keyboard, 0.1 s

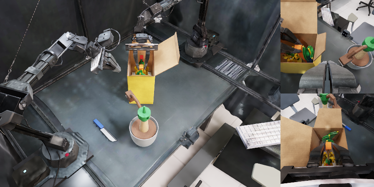R 3 723 744, -1 68 -74, -100 1 2, 20. L -91 623 634, 75 66 1, 1 0 -100, 0. Camera 918, 0 78 63, 100 0 0

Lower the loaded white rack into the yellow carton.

R> r1 z22
